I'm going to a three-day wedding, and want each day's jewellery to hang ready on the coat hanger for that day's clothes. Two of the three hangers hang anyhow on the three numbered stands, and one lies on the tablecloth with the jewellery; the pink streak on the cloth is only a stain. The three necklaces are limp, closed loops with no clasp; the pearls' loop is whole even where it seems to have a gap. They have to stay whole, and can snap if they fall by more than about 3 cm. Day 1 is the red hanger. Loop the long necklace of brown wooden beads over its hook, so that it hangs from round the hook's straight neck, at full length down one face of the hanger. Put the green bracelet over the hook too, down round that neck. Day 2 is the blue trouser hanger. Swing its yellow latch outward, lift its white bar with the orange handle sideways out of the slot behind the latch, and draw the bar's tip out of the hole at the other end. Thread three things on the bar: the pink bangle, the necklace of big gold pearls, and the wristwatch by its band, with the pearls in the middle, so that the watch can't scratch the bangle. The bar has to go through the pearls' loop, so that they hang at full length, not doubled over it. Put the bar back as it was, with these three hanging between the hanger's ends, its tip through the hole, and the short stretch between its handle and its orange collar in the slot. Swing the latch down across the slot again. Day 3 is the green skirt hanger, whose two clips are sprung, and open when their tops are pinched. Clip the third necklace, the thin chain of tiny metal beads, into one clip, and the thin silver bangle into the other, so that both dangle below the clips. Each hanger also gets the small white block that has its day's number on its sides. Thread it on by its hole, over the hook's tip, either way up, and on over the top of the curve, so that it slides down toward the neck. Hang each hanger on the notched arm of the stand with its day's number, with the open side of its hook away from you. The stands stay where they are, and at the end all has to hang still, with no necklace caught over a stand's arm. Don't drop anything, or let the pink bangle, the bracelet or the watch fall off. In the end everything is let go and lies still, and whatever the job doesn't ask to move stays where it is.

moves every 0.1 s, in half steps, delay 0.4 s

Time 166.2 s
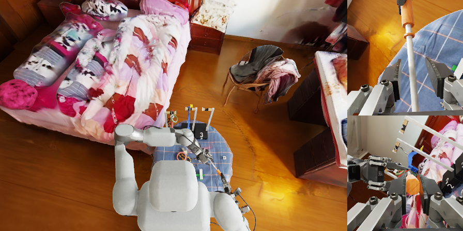C558 R567801328469479593541585533017e588750200 L557804343560576474425542449030e423729360

L502504498500500500469
L500502500500500500480
L500500500500500500492
L500500500500500500492
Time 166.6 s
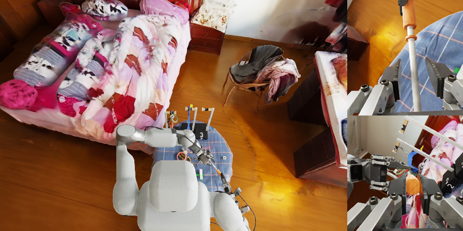C558 R567801328469479593541585533017e588750200 L558805342560575474425542449020e425731360

L500502500500500500492
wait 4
R500500500500500500514
R500500500500500500511
R498500500500500500509
hold
hold
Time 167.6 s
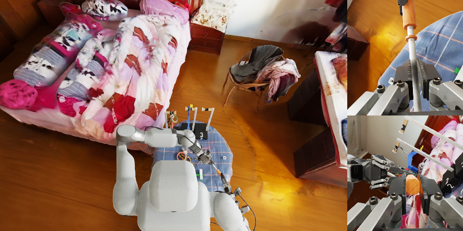C558 R567801328469479593541585533018e588750200 L558805342561575474425542449008e425731360

hold
hold
R496500500495490495500
R494502501491480491500
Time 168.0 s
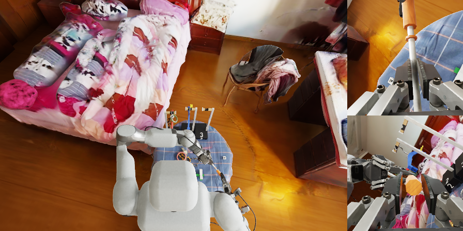C558 R567802328469479593541585533027e590749201 L558806342560575474425542449008e425731360

R494500503489474489500
R494502501489476489500
R494502501489476489500
R492502501489476491500
R492502503489474489500
R492502501489474489500
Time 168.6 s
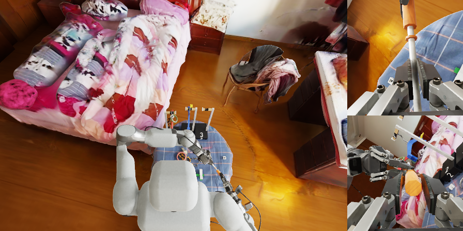C558 R565802329452489587541585533027e598743205 L558806342560575474425542449008e425731360

R494502501491476489500
R494502501489476489500
R498502500493486495500
hold
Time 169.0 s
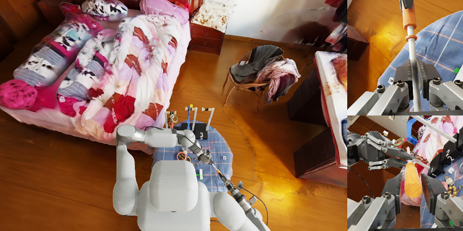C558 R563803329439498579541585534027e606737210 L558805342560575474425542449008e425731360

hold
hold
hold
R500500500500500500473
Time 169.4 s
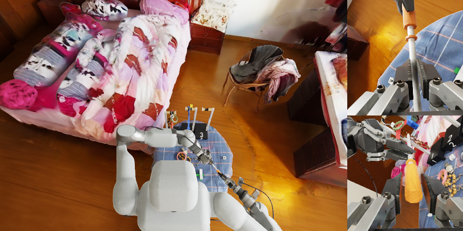C558 R563803329431504573541585534027e611733215 L558805342560575474425542449008e425731360

R500500500500500500473
R500500500500500500482
R500500500500500500483
R500500500500500500483
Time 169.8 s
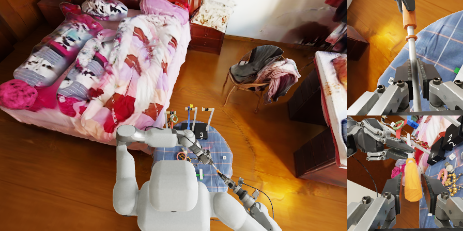C558 R563804329431504573541585534018e611733215 L558805342560575474425542449008e425731360

R500500500500500500483
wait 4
L500500500500500500520
L500500500500500500520
L500500500500500500517
L500500500500500500506
hold
hold
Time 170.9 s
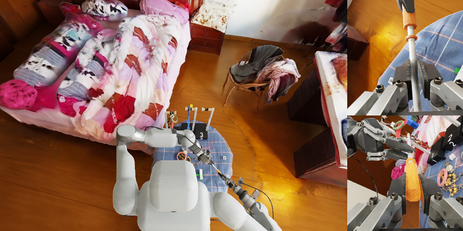C558 R563804329431504573541585534017e611733215 L558805342560575474425542449022e425731360

hold
hold
L465478508498498498500
L432456516494496497500
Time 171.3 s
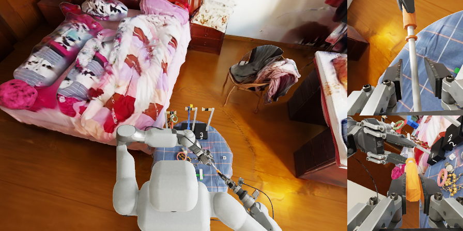C558 R563804329431504573541585534017e611733215 L558805342560575474425542449027e422731359

L418476522487490494500
L429508509481488492500
L429532499477488493500
L432536500479486495500e424546455
L432540502479486495500
L434540500479486493500
